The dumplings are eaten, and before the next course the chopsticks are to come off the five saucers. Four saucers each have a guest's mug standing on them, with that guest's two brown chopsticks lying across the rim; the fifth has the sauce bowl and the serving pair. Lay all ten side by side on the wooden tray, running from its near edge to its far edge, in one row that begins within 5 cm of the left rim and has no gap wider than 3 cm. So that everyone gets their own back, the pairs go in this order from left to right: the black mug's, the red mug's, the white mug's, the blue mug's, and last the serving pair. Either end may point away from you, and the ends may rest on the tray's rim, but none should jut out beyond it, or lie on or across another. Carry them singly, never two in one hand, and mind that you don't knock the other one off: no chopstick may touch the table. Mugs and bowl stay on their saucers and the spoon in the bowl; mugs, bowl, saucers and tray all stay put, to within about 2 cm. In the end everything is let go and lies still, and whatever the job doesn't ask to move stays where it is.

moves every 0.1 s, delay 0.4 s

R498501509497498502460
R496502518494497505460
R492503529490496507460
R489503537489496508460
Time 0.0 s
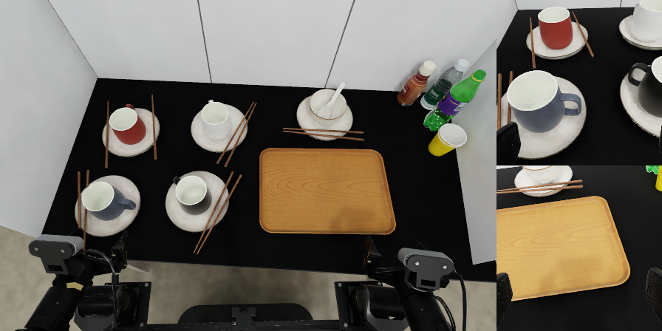C564 R572661289508553585599504488100 L418660295507550586600497494100

R484503540489497507464
R480500540490498507482
R476499538491499505500
R472499536491499505500
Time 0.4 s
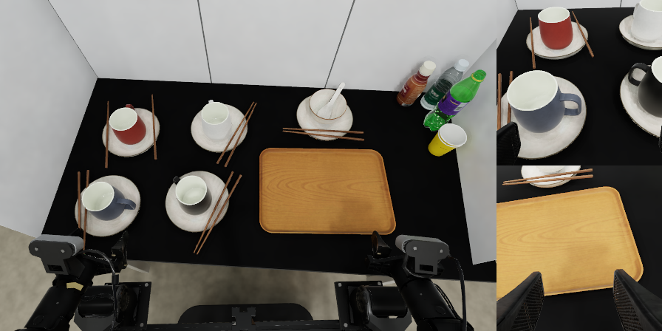C564 R570662295501560580599509492043 L418660295507550586600497494100

R471499534493501503500
R471500533494502502500
R467501530494502502500
R466502529494502501500
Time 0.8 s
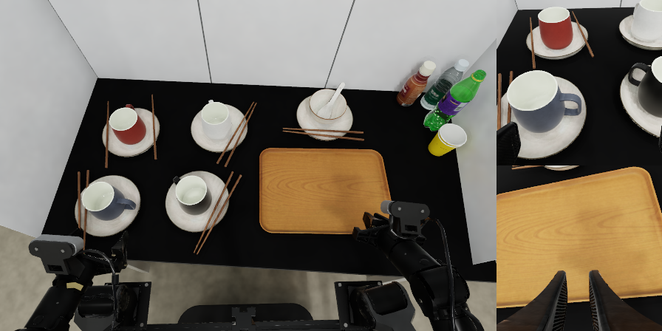C564 R563665306492572569598517495016 L418660295507550586600497494100

R464504527495502501500
R464505526495502501500
R463506525495502501500
R463507525495502500500
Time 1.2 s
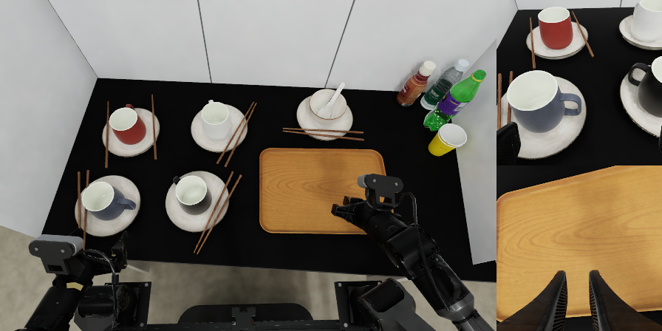C564 R553666316491578562598519491016 L418660295507550586600497494100

R463508524496502500500
R463508523496503499500
R463507523497503500500
R463508523497504500500
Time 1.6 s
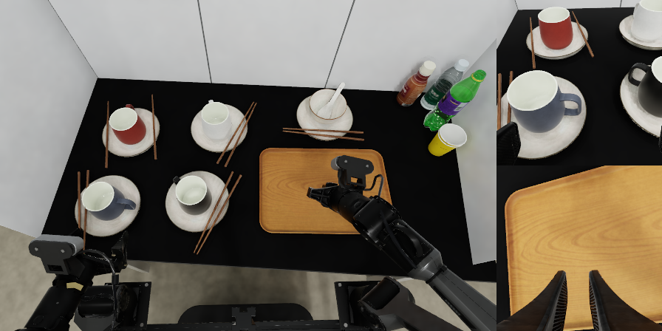C564 R541669323491583555597519487016 L418660295507550586600497494100

R464509522496504499500
R464509522496504498500
R465509521496504498500
R467510519496504498500
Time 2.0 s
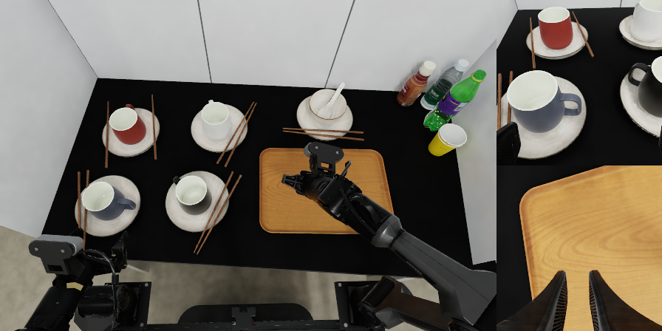C564 R529672331493586550597518482016 L418660295507550586600497494100

R467510519497504498500
R467510518497505498500
R466511517497505499500
R466511517497504499500
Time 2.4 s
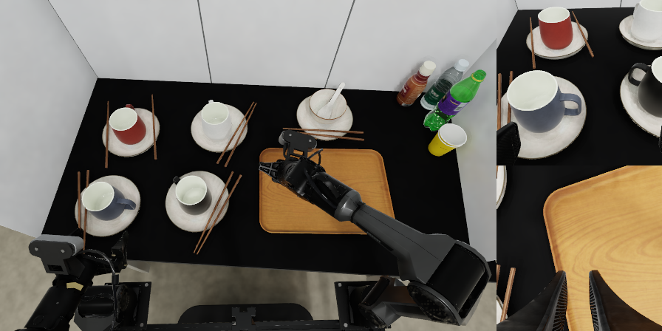C564 R516675338495588547596517478016 L418660295507550586600497494100

R467512516497504499500
R467512515496504499500
R467514513496505499500
R468515512496505499500
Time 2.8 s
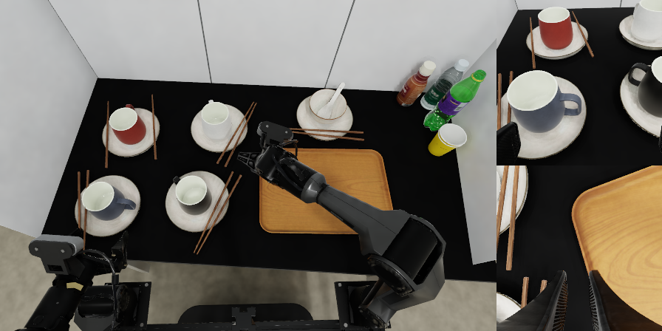C564 R504678345497590544595517473016 L418660295507550586600497494100

R479512507497503499500
R483512506497503499500
R485512505497503499500
R485512505497503499500
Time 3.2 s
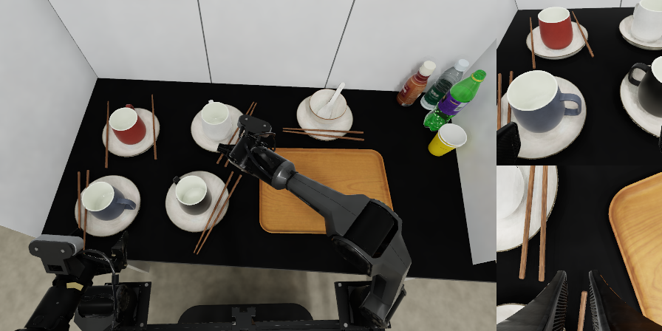C564 R492682351498591542594517469016 L418660295507550586600497494100

R487512503498502499500
R491511502
R494510502498501499500
R496509502
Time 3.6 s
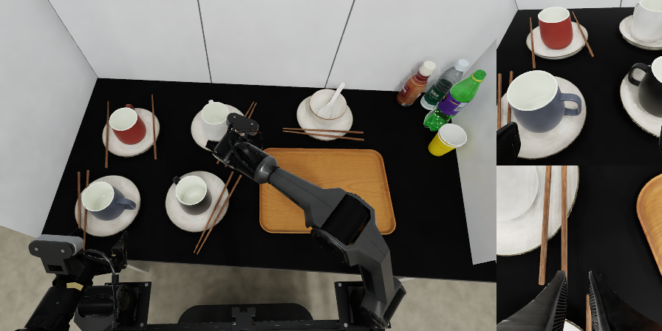C564 R485686354498592540593517466016 L418660295507550586600497494100

R497509502498502498500
R498510502498502498500
R498510502498502498500
R499508501
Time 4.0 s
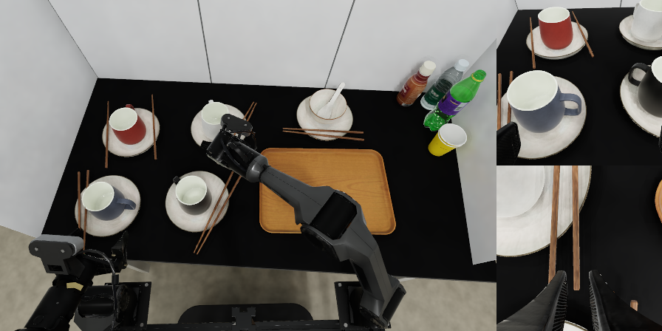C564 R482689356499592539592516465016 L418660295507550586600497494100

R501505500
R502503499
R502502499
R502502499
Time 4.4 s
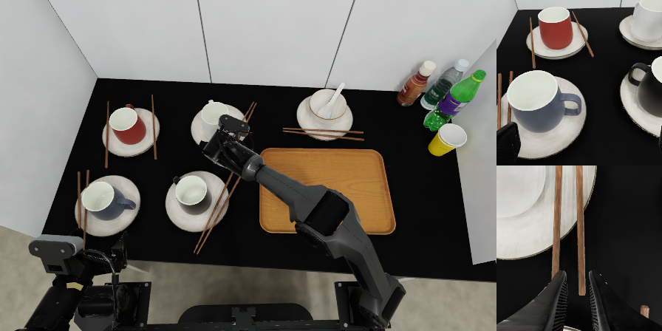C564 R480692357500592538592515464016 L418660295507550586600497494100

R502502499
R501501499
hold
hold
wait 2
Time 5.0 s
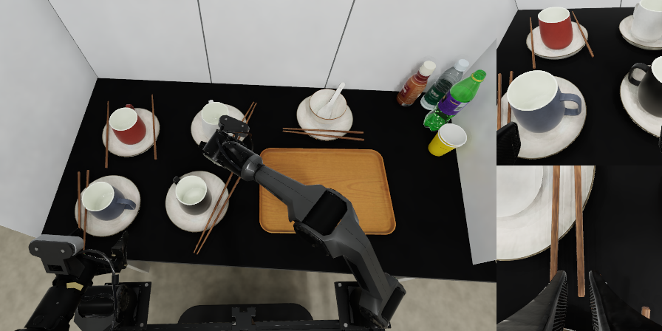C564 R480693357501593537592514463016 L418660295507550586600497494100

R500506503
R500510505
R501512506
R501512506
R501511507
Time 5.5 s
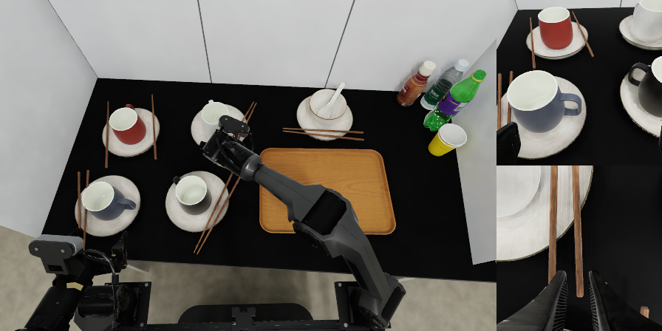C564 R481693356501593537592514463016 L418660295507550586600497494100

R501511508501501502500
R502511508
R502510508
R502508507
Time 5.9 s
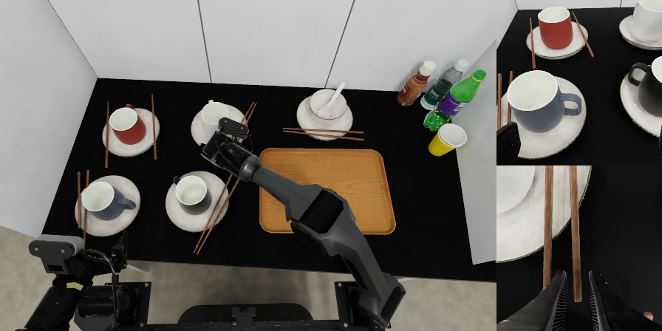C564 R481696357502593536592512463016 L418660295507550586600497494100

R502506506
R502504505
R502503505
R502503504
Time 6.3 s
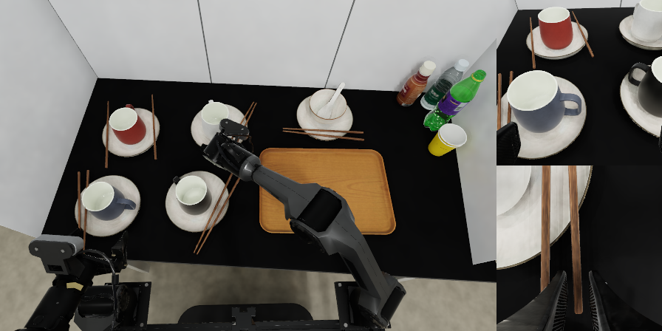C564 R481699358502593536592513462016 L418660295507550586600497494100

R502503504
R502502504
R501501503
hold
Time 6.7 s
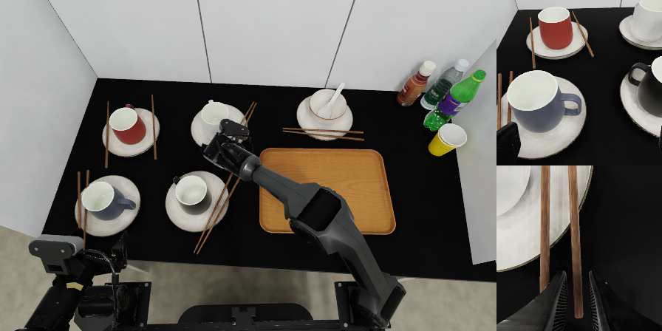C564 R481699358501593536592513462016 L418660295507550586600497494100

hold
hold
hold
R500500500500500500484 L500500500500500500460
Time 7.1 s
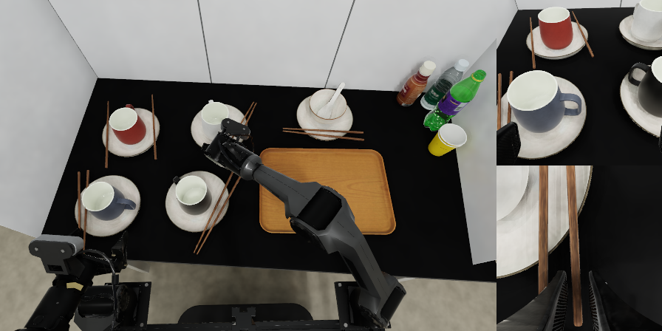C564 R481700359501593537591514462016 L418660295507550586600497494100

R500500500500500500484 L500500500500500500460
R500500500500500500495 L500500500500500500460
R501500500500500500496 L500500500500500500460
R501499500 L500500500500500500464
L500500500500500500481
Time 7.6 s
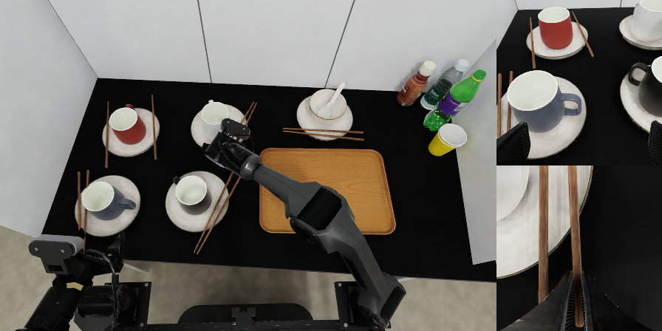C564 R481700359501593537591514462005 L418660295507550586600497494075

R500500500 L500500500500500500495
hold
hold
hold
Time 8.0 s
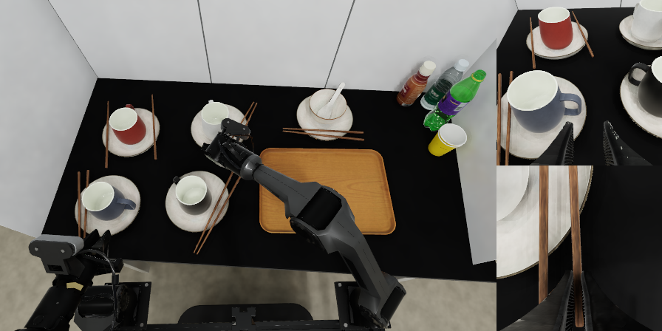C564 R481700359501593537591514462005 L418660295507550586600497494019

R501491499 L499503509497500499500
R502483499 L498505517494500499500
R509478494499498499496 L497508529490499498500
R514474490499496498495 L497510537488498498500
R523479482499495497496 L498511541488497498500
R530487476498494497495 L500511542489497498500
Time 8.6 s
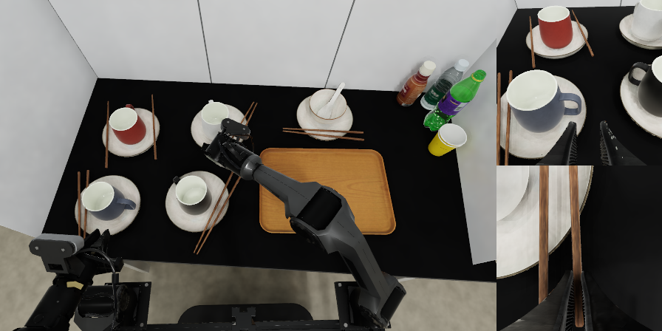C564 R481700359501593537591514462005 L418660296507552585600497494017

R533494473498493497495 L502509542489497498500
R531496475499493498495 L503509542490496498500
R529496476499493499495 L503510542491496499500
R529496476500493499495 L504511541491496499500
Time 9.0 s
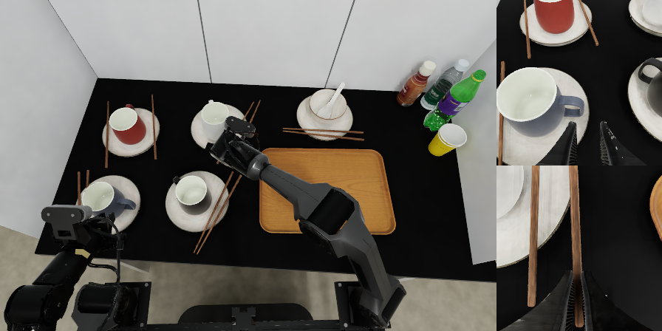C564 R487695355502593536593511465005 L417665307506564576600495496017

R529495476501492499495 L505512540491496499500
R529495476501492499495 L506512540491496499500
R529495476501492499495 L506513540491496499500
R530496477502492499495 L507513539492496500500
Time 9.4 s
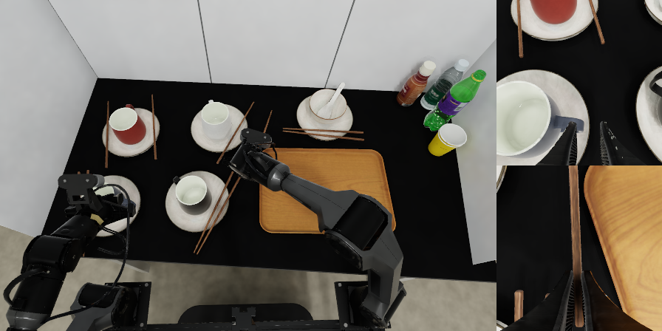C564 R498695346504595532595506470005 L418670319504575566600494501017

R530498477502492500495 L507513539492496500500
R530499477502492500495 L508513539492496500500
R530499476501492499495 L508512538492496500500
R530499476501492499495 L508513537491495500500
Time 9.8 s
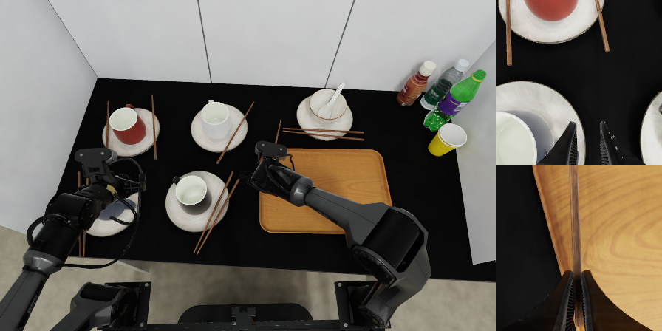C564 R509695336504595532597504478005 L420675332501583556600495506017

R530499476501493499495 L507515534491495501500
R529499477501493499495 L507515531491495501500
R519498485502494500495 L505511521494497501500
R515499487502495500495 L504511517495497501500
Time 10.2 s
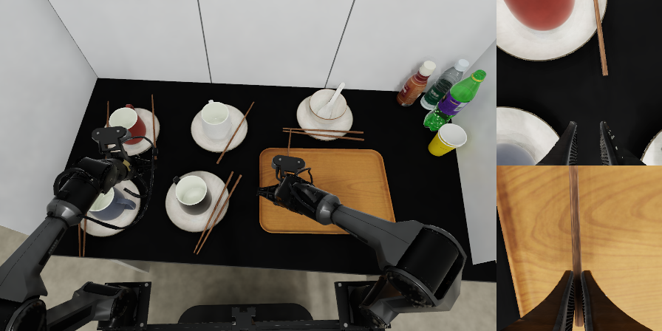C564 R520696327503595532599502485005 L422680345498588547599496511017

R514500489502495500495 L504511515496497501500
R514501489501495500495 L504511515496497501500
R512501490501496500495 L504510513496498501500
R508503493501497500495 L503509510497498500500
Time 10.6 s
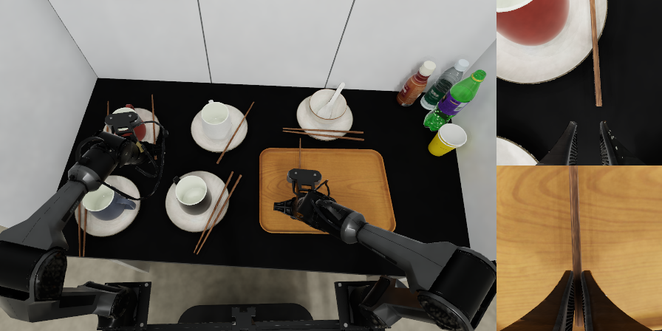C564 R530696320502595532600500491005 L424685354496592539599498515017

R504504496 L502508507
R503504498 L501508505
R502503499502498501495 L501507505499499500500
R502504499 L501506507
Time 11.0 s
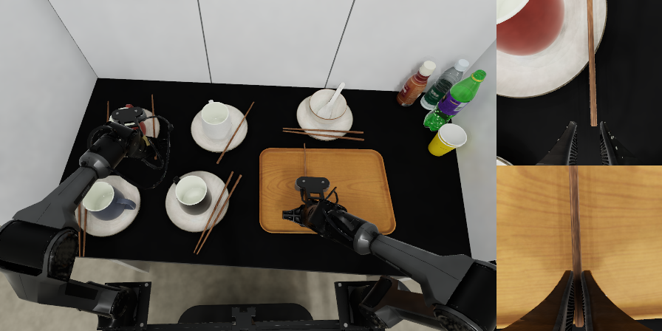C564 R535697315502595532600500495005 L425688359494593536598500518017

R502504499 L502506508499499500500
R501502499 L501504507
L501502505
R498498501 L500501503
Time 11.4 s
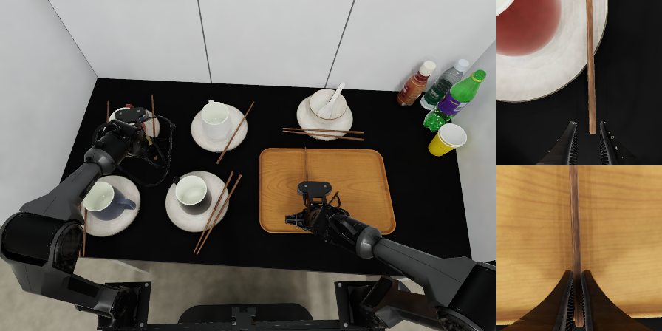C564 R537700314502595532600499497005 L426691360493594533598501518017

R498497502 L500500502
R498497501
R498498501
R499499501
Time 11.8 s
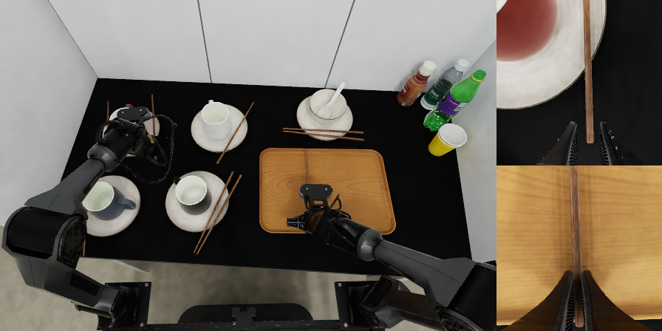C564 R537701313502595532600499497005 L426692362493594532598501518017

hold
hold
hold
hold
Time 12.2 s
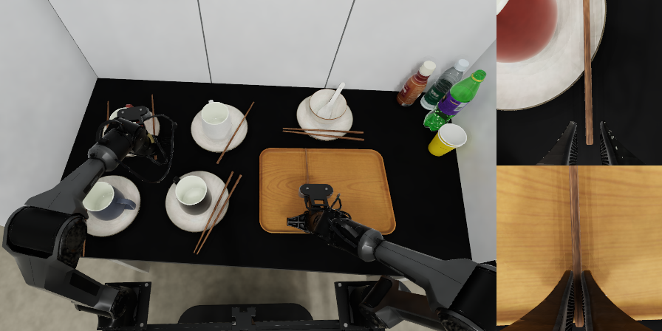C564 R537701313501594533600500497005 L426692362493594533598501519017

R500502500500499499495 L500507502
R500504500 L499512504
R500506500 L499514505
R501507499 L499513505
R501508498 L499512503
R501508498 L499511502
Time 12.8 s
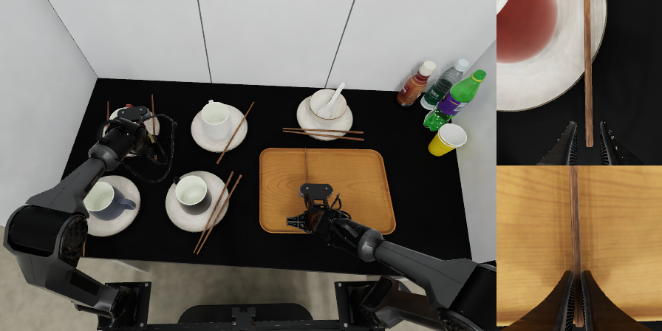C564 R537701314501594534600500498005 L426693362493594532598501519017

R501508498 L498511502
R502509498 L498511502
R502508498498499499495 L498510502
R502507498 L498507500
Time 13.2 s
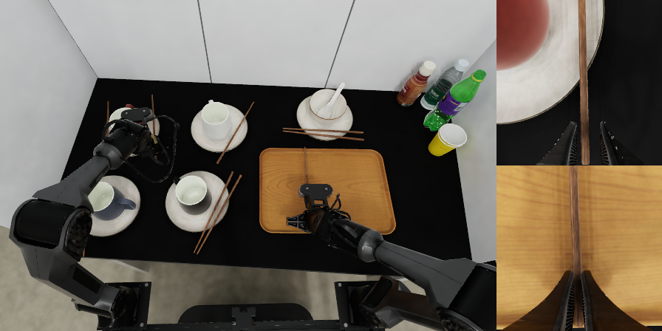C564 R537701314500594535600501498005 L426697364493594533598501518017

R501506498 L499505499
R502506498498500498495 L499503499
R502505498498500498495 L499503499
R502505498498500498495 L499503498
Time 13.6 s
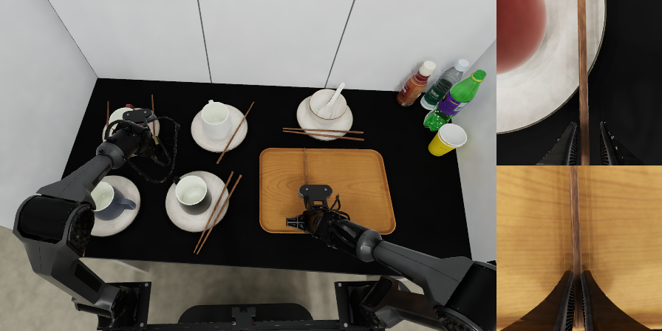C564 R537703314500594535600501498005 L426699365493594533598501518017

R502504498 L499502499
R502503498 L499502499
R501501499
hold
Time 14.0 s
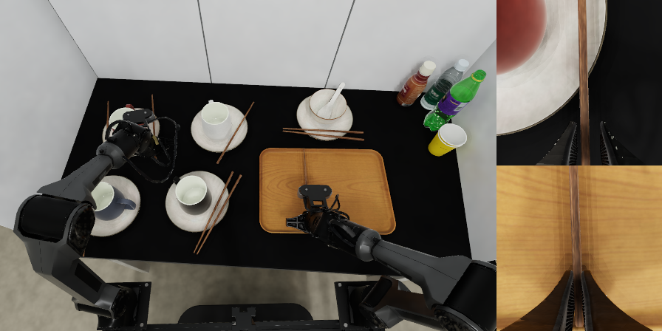C564 R537703314500594535600501499005 L426700365493594533598501518017

hold
hold
hold
R500500500499500500514 L500500500500501500483
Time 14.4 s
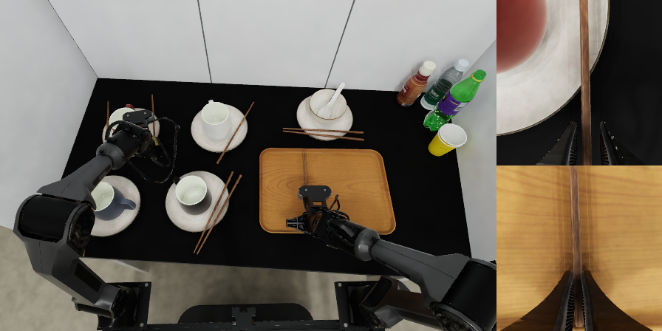C564 R537704314501594534600500499005 L426700365493594533598501518017

R500500500499500500511 L500500500500501500483
R500500500500501500507
hold
hold
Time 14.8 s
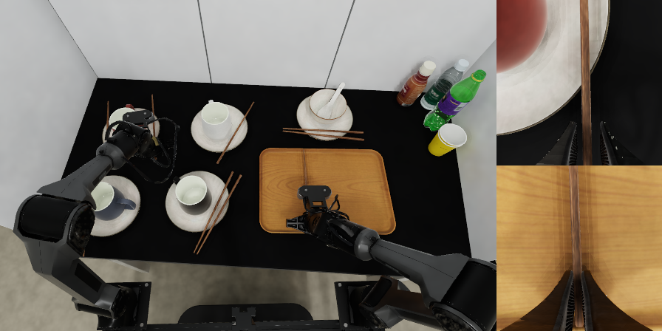C564 R537704314501594534600500499007 L426700365493594533598501519011

hold
R500492502500499500500 L502491500
R501485503 L503483499
R504481510500493498500 L512474497
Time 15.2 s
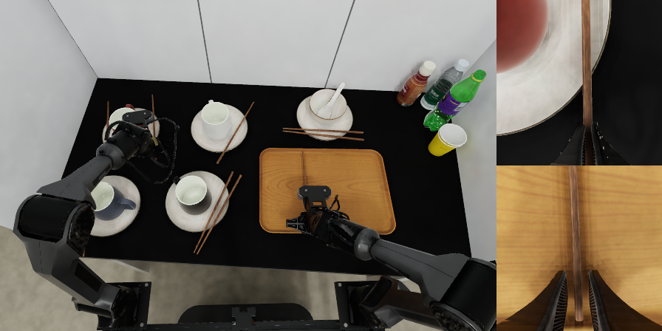C564 R537704313501594533600500499016 L426700365493594533598501519005

R508480516499489497500 L520467495502501500496
R511483522499485496500 L531468492
R513486525499483496500 L536471490502501499496
R514489527499481496500 L536474488502501499496
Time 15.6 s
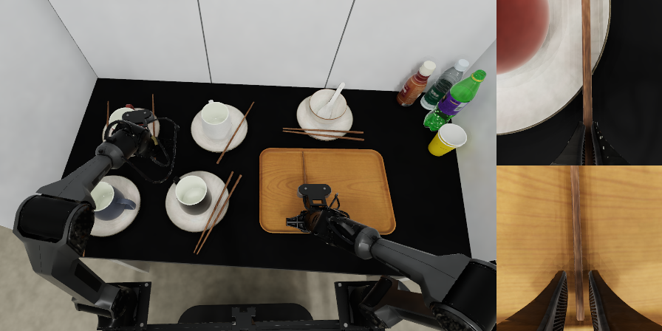C564 R537702314501594533600499500016 L426699365493594532598502518005

R516492527499480496500 L535475487
R517494528499480496500 L535476486503501499496
R518494529499480496500 L536477485503501499496
R518493530500480496500 L536479484503501499496
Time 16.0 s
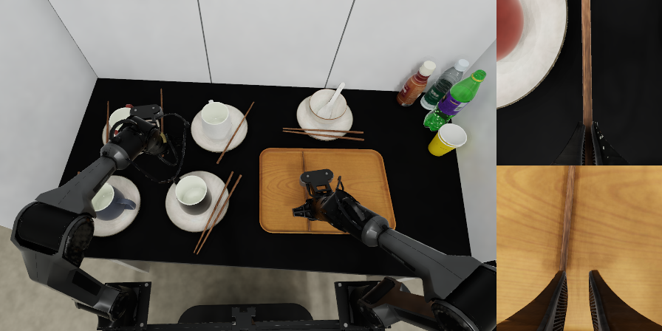C564 R541697322500595532599495515016 L435691362494594533599501515005

R519493531500480497500 L536480483
R519493531500480498500 L536481483503500499496
R518493531499479498500 L536482483
R517493532499479498500 L536484483503501499496
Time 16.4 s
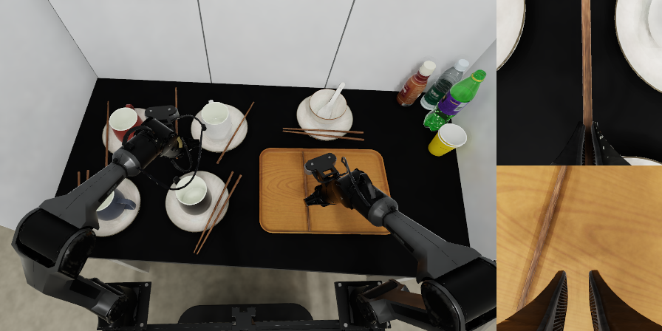C564 R548695331498595530593490536016 L447685357496593535599500512005

R517493532499479499500 L536486482
R518493531500479499500 L537490482502501500496
R518494530500478499500 L537493482
R519495530500478499500 L537498482501500500496
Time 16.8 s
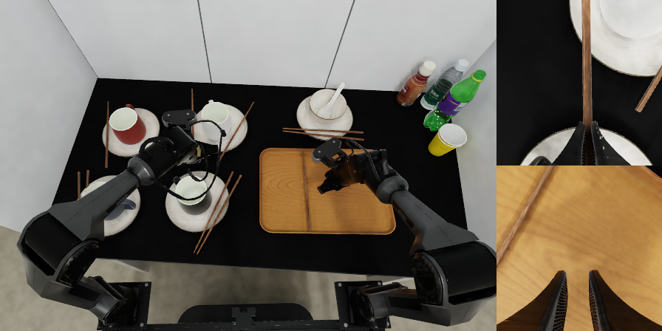C564 R555693342495596528582488557016 L460681352497593537600499510005

R520495530500478499500 L537500481501500500496
R521495529501478499500 L536502480500500500496
R521494529501478500500 L536503480
R521494528501478500500 L535505479500500500496
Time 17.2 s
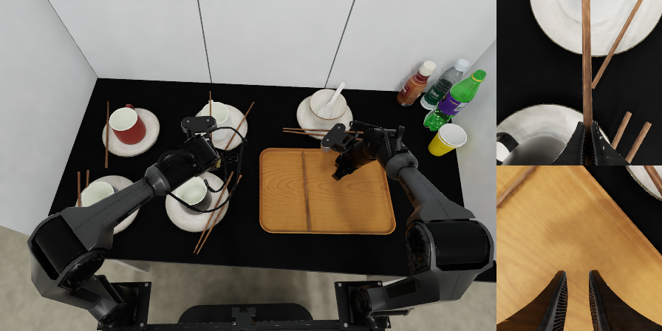C564 R561692353490596525566487574016 L473678346499592539600498507005

R521493528501478500500 L534507478499500500496
R520495526501478501500 L534508478499500499496
R519497525502478501500 L533509478
R512505517501482502500 L533511478499500498496
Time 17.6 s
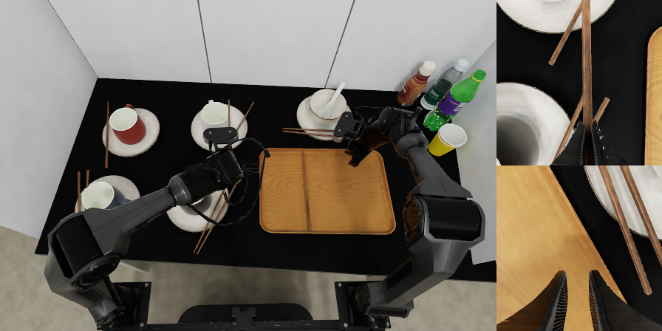C564 R569691364486596523545485588016 L485680339500592539600498505005

R506511510499486503500 L533512477
R500508504499492502500 L534513477499500498496
R498503501500496502500 L534514477499500497496
R498498501 L533515477499501496496
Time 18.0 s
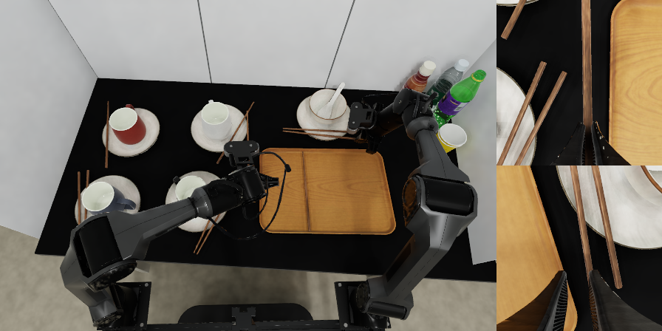C564 R577691373481596520523484596016 L497684332503592538600496503005

R498496501 L533515478499501495496
R499496501 L525509485500500496496
R499496501 L522509487500500496496
R499497500 L519509487500500496496
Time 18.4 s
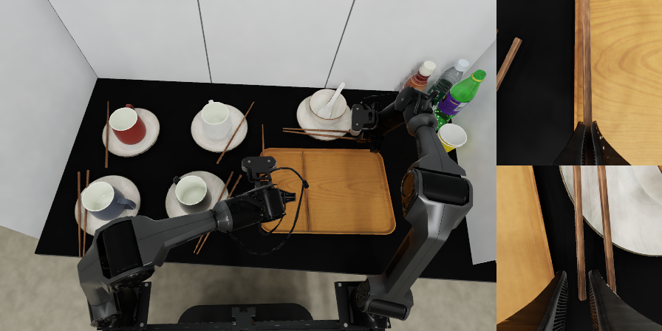C564 R578694374478596517514486598016 L508689324504593537600495501005

R500498500 L519510488500500496496
R500498500 L516508489500500497496
L512508492
L510507494
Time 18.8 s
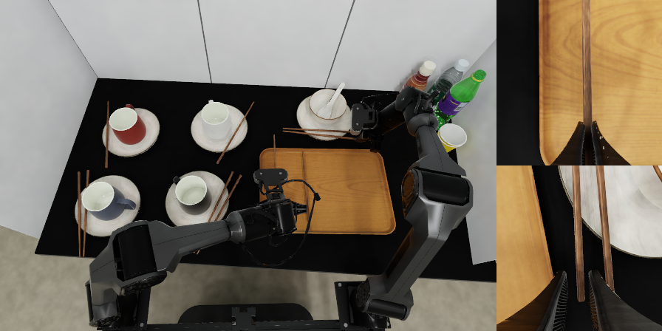C564 R578694375477596517514486598016 L515694319508593536600492499005

L508506496500500498496
L508505496
L507505496
L505506496
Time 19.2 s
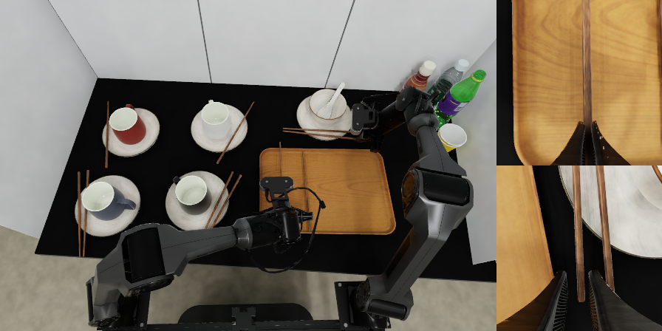C564 R578694375477596517514486598016 L519698316510593536599490499005

L505506496501500499496
L503504497
L502502497
L501500498
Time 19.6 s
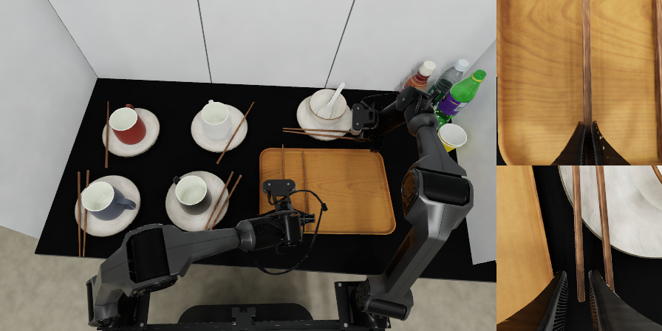C564 R578694375477596517514486598016 L521700315511593535599488499005

hold
hold
R498504501 L500502499
R497508502 L500505499
